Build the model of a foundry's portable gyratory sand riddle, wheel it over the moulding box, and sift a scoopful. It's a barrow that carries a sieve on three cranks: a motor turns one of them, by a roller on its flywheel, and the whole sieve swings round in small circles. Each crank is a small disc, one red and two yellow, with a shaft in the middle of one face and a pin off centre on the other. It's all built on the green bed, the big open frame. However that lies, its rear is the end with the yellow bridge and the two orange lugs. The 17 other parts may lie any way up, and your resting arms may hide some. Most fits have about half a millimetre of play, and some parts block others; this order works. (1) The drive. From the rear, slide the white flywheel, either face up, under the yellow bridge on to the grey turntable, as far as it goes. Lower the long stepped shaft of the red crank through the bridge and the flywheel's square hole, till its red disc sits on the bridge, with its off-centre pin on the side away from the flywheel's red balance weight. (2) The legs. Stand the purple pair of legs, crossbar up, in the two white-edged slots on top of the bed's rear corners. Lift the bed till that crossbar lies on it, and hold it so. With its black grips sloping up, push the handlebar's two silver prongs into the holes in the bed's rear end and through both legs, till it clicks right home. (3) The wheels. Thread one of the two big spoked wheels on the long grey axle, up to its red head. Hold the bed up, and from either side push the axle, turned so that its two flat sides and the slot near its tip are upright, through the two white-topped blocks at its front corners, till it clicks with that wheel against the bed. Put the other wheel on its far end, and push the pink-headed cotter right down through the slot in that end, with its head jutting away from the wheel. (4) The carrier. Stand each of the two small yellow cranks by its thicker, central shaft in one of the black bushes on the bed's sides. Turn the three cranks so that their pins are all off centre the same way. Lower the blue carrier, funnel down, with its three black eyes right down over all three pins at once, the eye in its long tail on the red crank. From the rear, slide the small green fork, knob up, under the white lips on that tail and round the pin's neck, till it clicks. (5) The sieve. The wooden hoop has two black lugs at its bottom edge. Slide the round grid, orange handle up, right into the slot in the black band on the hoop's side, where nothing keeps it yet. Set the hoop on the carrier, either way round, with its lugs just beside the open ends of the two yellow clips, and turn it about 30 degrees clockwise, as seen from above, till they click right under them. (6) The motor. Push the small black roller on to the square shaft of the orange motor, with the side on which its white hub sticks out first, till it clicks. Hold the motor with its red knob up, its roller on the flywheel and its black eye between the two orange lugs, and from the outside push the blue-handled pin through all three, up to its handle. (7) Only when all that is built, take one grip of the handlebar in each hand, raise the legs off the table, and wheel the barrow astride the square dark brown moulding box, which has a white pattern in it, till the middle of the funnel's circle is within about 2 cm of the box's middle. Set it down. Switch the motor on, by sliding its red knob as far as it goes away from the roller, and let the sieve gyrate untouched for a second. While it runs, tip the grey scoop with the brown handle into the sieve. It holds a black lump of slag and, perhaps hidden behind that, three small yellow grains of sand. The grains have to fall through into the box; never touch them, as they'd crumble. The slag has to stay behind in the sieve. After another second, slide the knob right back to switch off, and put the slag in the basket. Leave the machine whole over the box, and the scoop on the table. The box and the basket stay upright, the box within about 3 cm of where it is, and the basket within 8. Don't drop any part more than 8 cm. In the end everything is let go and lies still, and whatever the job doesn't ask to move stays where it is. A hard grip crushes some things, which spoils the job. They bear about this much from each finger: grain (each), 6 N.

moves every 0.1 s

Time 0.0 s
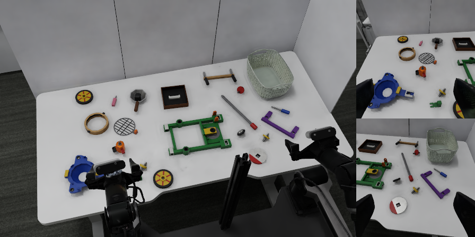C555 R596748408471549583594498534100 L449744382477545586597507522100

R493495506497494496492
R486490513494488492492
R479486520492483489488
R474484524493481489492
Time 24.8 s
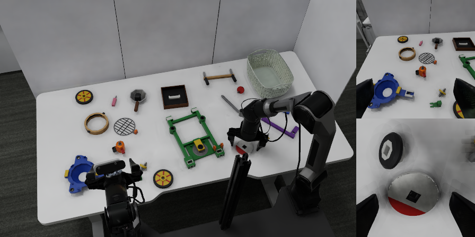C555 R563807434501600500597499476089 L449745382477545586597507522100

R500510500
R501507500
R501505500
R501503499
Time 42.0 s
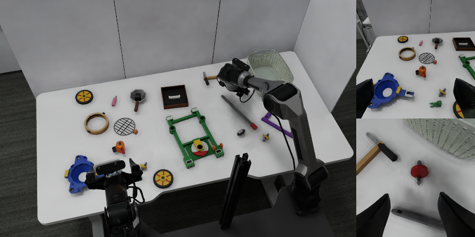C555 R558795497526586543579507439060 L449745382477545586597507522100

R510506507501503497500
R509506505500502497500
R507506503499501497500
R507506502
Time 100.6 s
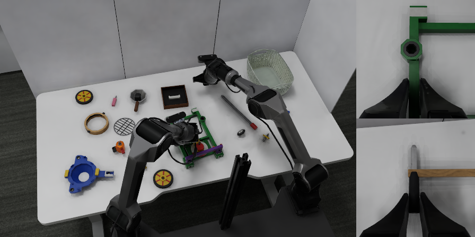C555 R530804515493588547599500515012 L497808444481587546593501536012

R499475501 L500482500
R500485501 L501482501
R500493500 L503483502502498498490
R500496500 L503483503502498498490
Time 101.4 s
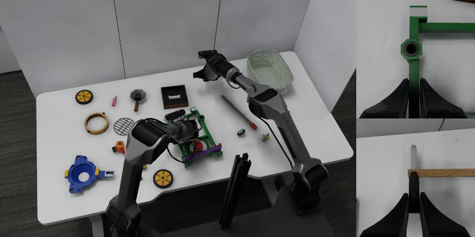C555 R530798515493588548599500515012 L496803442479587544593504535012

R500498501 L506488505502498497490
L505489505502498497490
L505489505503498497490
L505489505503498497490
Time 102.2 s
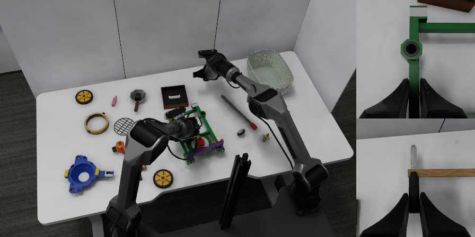C555 R530798515492587548599500515013 L497800444481587546593501537012

hold
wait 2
R500489497501499500490 L490496510500496500490
R500478494502498499490 L480492520500492500490
R501471491503498499490 L472489528501489500490
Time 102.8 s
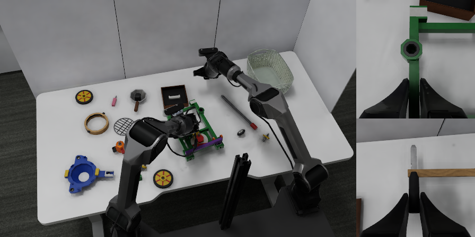C555 R530793515492587549599501516013 L495797448480587546591500541012

R500478492502498499490 L474493522500490500490
R500480484505495498490 L473496521499490500490
R501480475507492497490 L472496522499489500490
R499475470510489497490 L470494526499488500490
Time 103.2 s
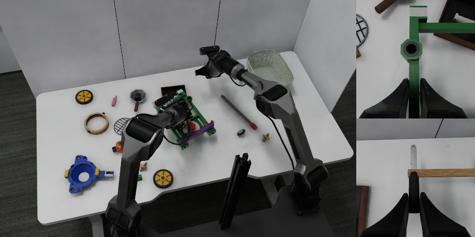C555 R531785508491585552598498521013 L486794456475586544585499552012

R496478480510491499490 L476496520499491500490
R495476480511491499490 L475496521499491500490
R497476477511490499490 L472495523499490500490
R497475471512489498490 L470493527499488500490
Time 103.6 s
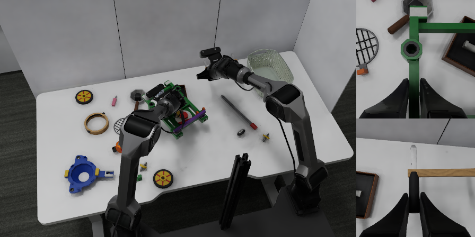C555 R531776500486579559595493531013 L478791464470587540579498562012

R496480478510491499490 L476495521499490500490
R495479477510491500490 L485499511499494500490
R496477474510490499490 L493503503
R497475469511488499490 L499505500
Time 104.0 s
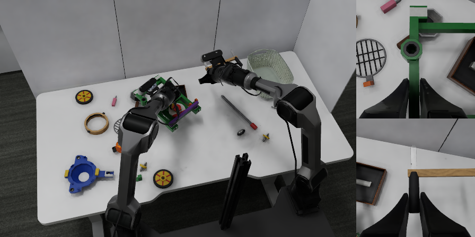C555 R531768492481573566591488539013 L473789467467587537573499568012

R496481477509490499490 L500505501
R496480477509490499490 L499504501
R496479473510489499490 L499503501
R496475468511488498490
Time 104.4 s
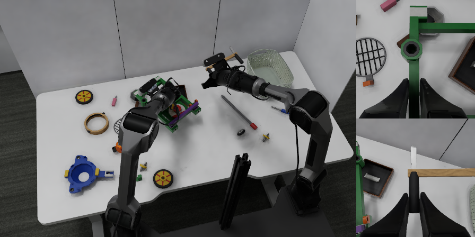C555 R531760483475566571587482547013 L473790467467587536573500568012

R495481476509491499490
R495481476509490499490
R496480472509489499490
R496477467511487498490
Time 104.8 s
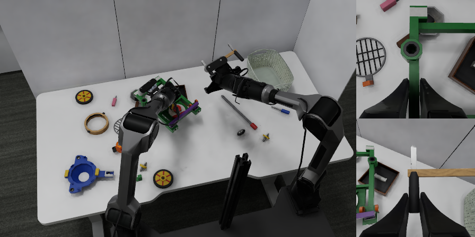C555 R531751475468559575581476553013 L473790467467587537574500568012

R495483475508490499490
R496482475508490499490
R496481471509489498490
R496477466511488498490
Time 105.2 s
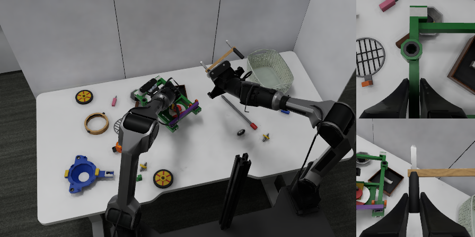C555 R530743466460551576575470559013 L473790467467587537574499568012

R496483475508491498490
R497485474508491498490
R498485470508490497490
R498485468508490496490
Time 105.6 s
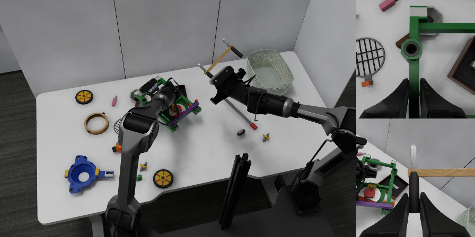C555 R528735457452544576568464564013 L473790467467587537574499568012

R496495467504492495490
R493508466500494494490
R491526471493498494490
R490539477488501495490
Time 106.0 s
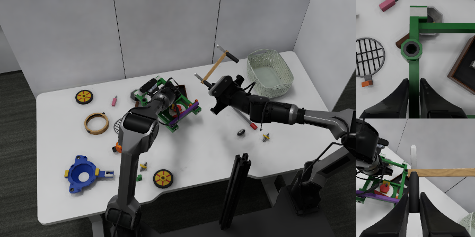C555 R526735446448545572562462569013 L473790467467587537574499568012

R490544482486503495490
R488550484484505495490
R488553484483505495490
R488553483483505495490
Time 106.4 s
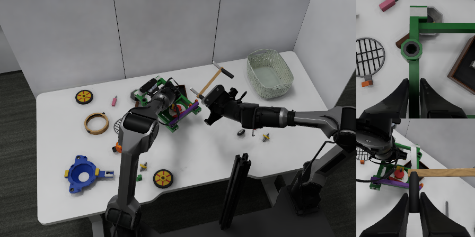C555 R523746441452557567564470571013 L473790467467587537574499568012

R491538488488504496490
R491538488488504496490
R490540487487504496490
R487545485484505496490
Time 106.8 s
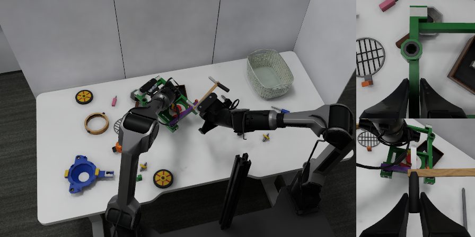C555 R519760437457569559566479572013 L473790467467587537574499568012

R490534488488503497490
R490534488488503497490
R489537486487504497490
R487541485486504497490
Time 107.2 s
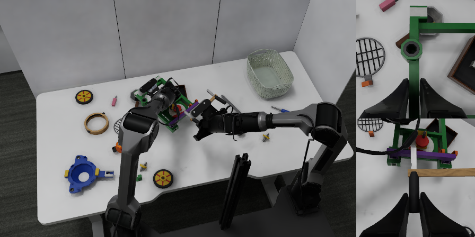C555 R517770433463578551569487571013 L473790467467587537574499568012

R489534487489503498490
R489529488490502498490
R489525489491501499490
R489524489492501499490
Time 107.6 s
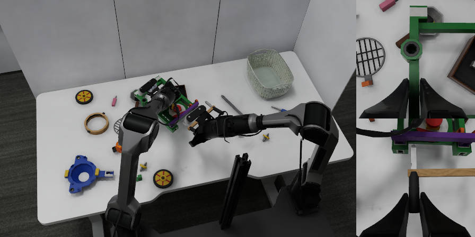C555 R515778430467584543572493569013 L473790467467587537574499568012

R491522491493500499490
R492519492494500499490
R492516493495500499490
R493515494496500500490
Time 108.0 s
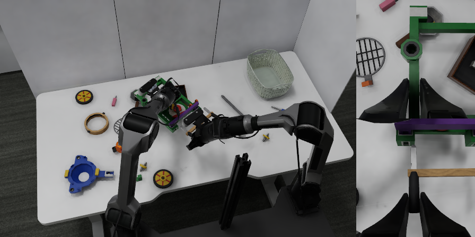C555 R513783428468586539573496568013 L473790467467587537574499568012

R494515495496500500490
R494515495496500499490
R494515495496500499490
R495512496
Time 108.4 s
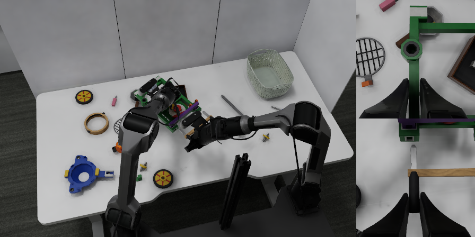C555 R512785427469588536574498568013 L473790467467587537574499568012

R497509498
R497507498
R497506499
R497506499
R497506499
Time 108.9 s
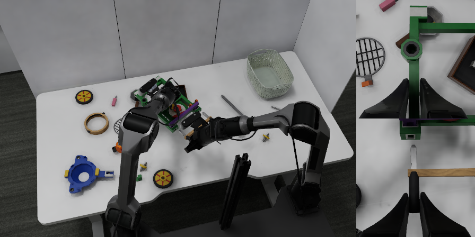C555 R512786426469588535573499568013 L473790467467587537574499568012

R498505499
R498503499
R499502499
hold
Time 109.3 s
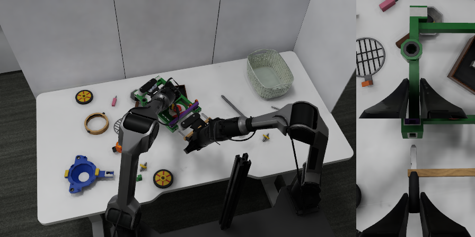C555 R511787426469588535573499568013 L473790467467587537574499568012

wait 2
R509494509
R517487519
R524482526501500500490
R528479527
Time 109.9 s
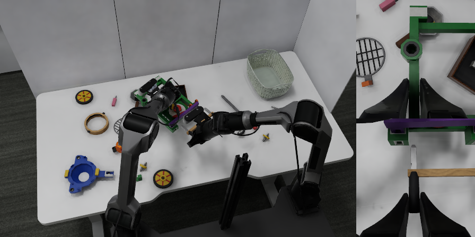C555 R515784432468588535573499568013 L473790467467587537574499568012

R530480526
R530481525501500499490
R527484523
R523487522
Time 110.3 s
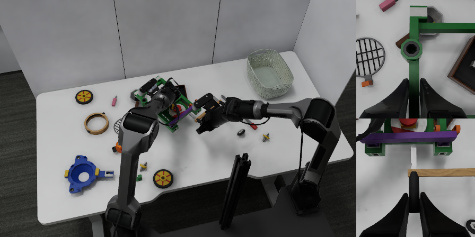C555 R523778441468588536573499568013 L473790467467587537574499568012

R512491520
R501493519
R495496515
R496504511
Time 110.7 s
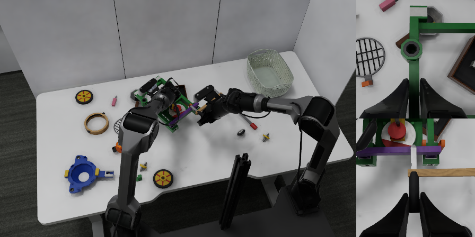C555 R522776447467587536573499568013 L473790467467587537574499568012

R500509506
R502511503
R502511501
R501511501
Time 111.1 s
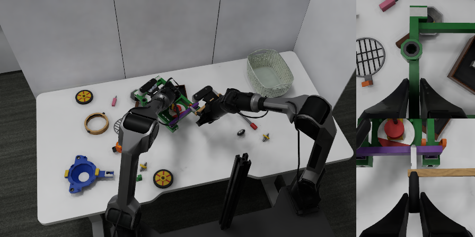C555 R522778448468588535573499568013 L473790467467587537574499568012

R502513500
R503515500
R504512500
R504507501
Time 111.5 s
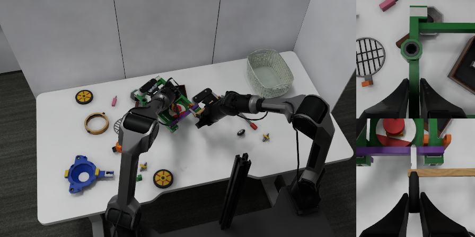C555 R521781448468588535573500568013 L473790467467587537574499568012

R505500500
R505495499
R509495493
R513495487
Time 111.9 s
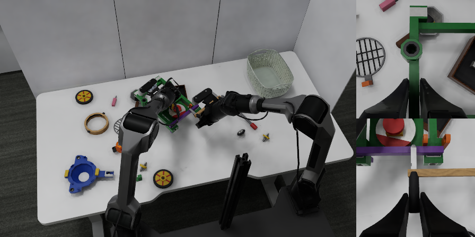C555 R522781447467588535573500568013 L473790467467587537574499568012

R515496481
R515499477
R503504476
R491507477
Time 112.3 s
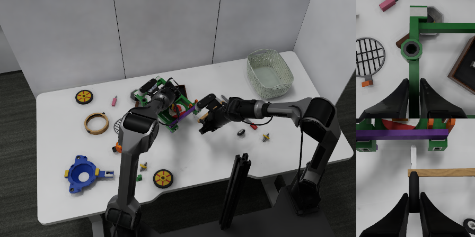C555 R524781441468588535573500568013 L473790467467587537574499568012

R483508478
R480512478
R480512481
R482509484
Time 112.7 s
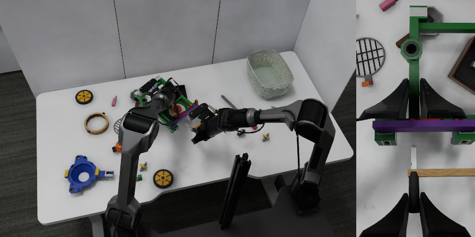C555 R517785433468588535573499568013 L473790467467587537574499568012

R485506487
R491504493
R494503494
R495503495
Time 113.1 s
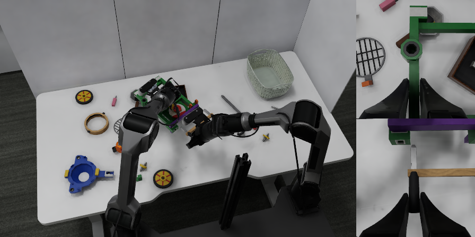C555 R513786430468588535573500568013 L473790467467587537574499568012

R495503495
R495503495
R496503495
R496503495
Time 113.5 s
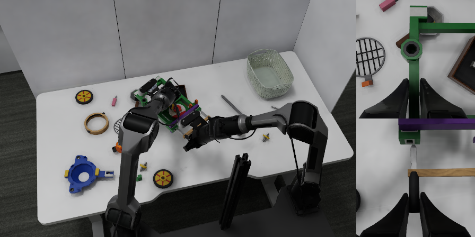C555 R510787428467588535573500568013 L473790467467587537574499568012

R497503496
R499502498
R502501500
R503501501
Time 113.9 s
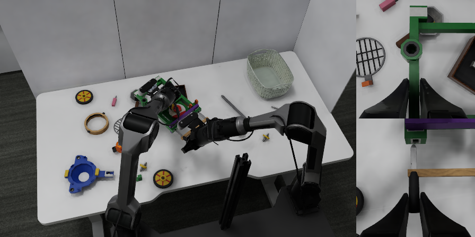C555 R509788427467588535573500568013 L473790467467587537574499568012

R504501501
R504501501
R504500501
R503500501
hold
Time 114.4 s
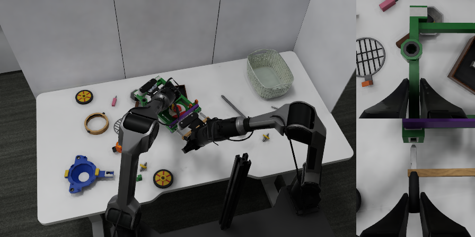C555 R510788427469588536573498568013 L473791467467587537574499568012

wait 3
R499500501500500501490
R499500502499500502490
R498500503
R497499503
R496499503
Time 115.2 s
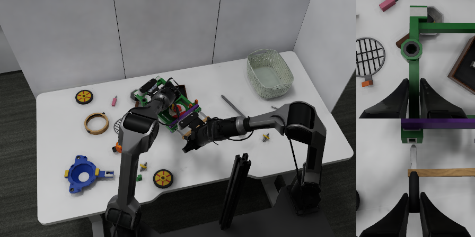C555 R510788428469588536573498568013 L473791467467587537574499568012

R496499503
R496500503
R496501503
R497501502
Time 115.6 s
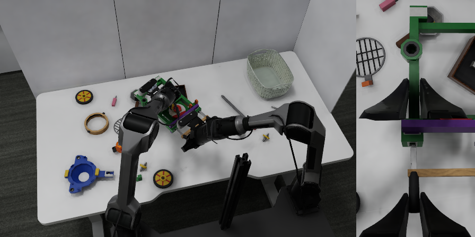C555 R509788428469588536573498568013 L473791467467587537574499568012

R497501501
R498501500
R498500500
hold
hold
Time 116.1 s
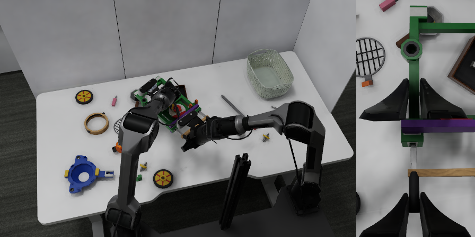C555 R509788429468588536573499568013 L473791467467587537574499568012

R497500501
R497500502
R496500504
R495499505
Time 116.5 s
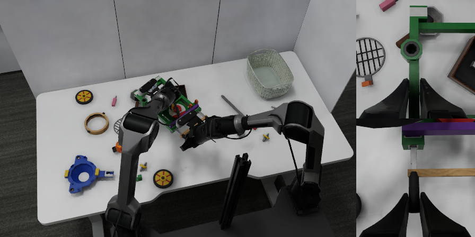C555 R508788429468588535573500568013 L473791467467587537574499568012

R497499504
R499500502
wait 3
R497498503501500501490 L505501498499501500490
R495496506501499502490 L508501495
R492495507502499502490 L512502493499502500490
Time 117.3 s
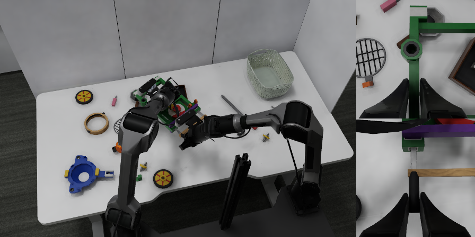C555 R507788430468588535573500568013 L472790467467587537573499568012

R490493509503498503490 L515503491498503499490
R488492511503498504490 L518504489498503499490
R487491512503498504490 L521503488498504499490
R488491510503497503490 L517502489498503499490
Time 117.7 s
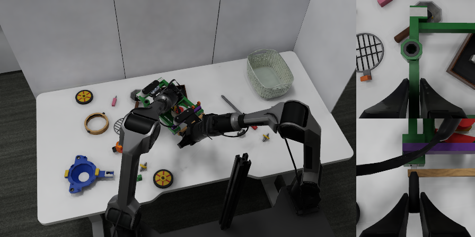C555 R506788432467587536573500568013 L475791466467587537574500567012

R489491508502497503490 L513502491
R490491505502497503490 L510502492
R491491504503497503490 L510501493
R491491505503497503490 L510501494
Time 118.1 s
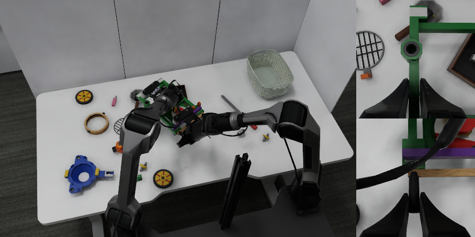C555 R505788433467588535573500568013 L475791465467587536574500568012

R491490505503498503490 L510501494
R493492503502498503490 L508500495
R495494502502499502490 L505499496499502500490
R495495502 L504498496
R497496501501500501490 L502497497500501500490
R498498500500500501490 L500497498500500501490
R499498500 L499497498
R499498500 L500497498
R499498500 L500497498
R499498500 L500497498
R499498500 L500497498
R499498500 L500497498
R499498500 L500497498
L500497499
L501498499
L502498499
L502499500
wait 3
R500500501500501499520
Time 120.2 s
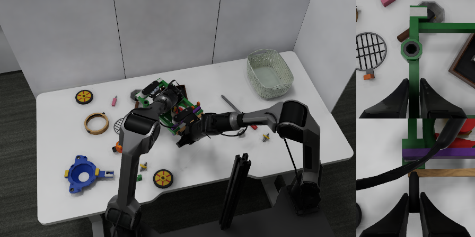C555 R505788433467588535573500568013 L475791465466587536573500568012

R500500501500501499520
R500500500500500499514
L497501500
R502502500 L495502501
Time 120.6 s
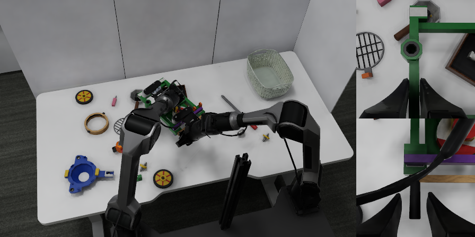C555 R504788433466587535573501568031 L476790465467587537575500566012

R502502500 L496502501
R504496498 L496501500
R506491496 L497501500
R510479491 L498501500
R512469486
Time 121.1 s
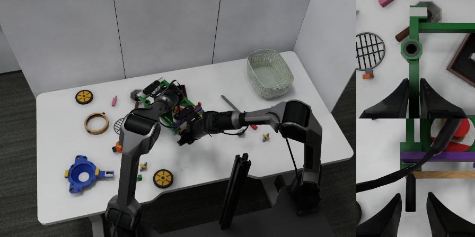C555 R506784433468587536574499568031 L475790465467587537574500567012

R509476487
R506488490
R503497494
R502500495
